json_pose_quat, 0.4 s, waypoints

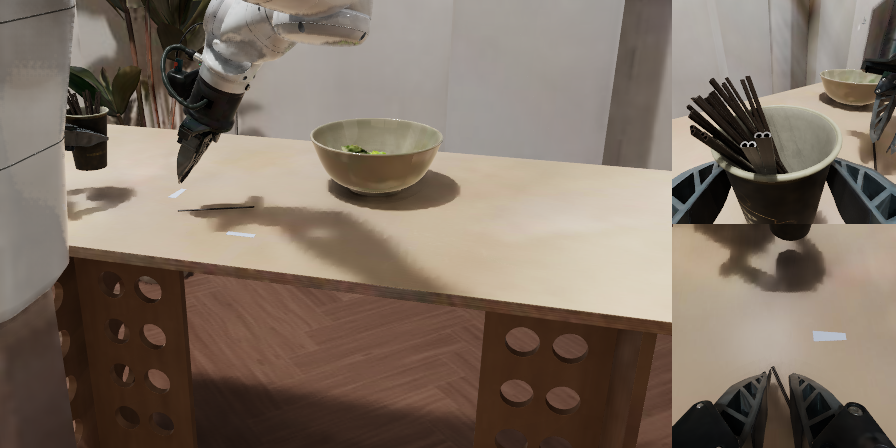R 504 69 60, 2 45 -89, 100 2 3, 15. L 516 245 104, 78 -57 -26, -59 -80 0, 63. Camera -513 -510 450, 88 29 -38, 31 -95 0
{"right": {"position": [0.504, 0.069, 0.060], "rotation": [0.157, -0.680, -0.695, -0.172], "gripper": 0.015}, "left": {"position": [0.516, 0.245, 0.104], "rotation": [0.189, 0.752, -0.249, 0.580], "gripper": 0.063}}

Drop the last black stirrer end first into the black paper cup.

{"right": {"position": [0.503, 0.065, 0.042], "rotation": [0.145, -0.678, -0.706, -0.146], "gripper": 0.016}, "left": {"position": [0.516, 0.244, 0.104], "rotation": [0.188, 0.752, -0.248, 0.581], "gripper": 0.056}}
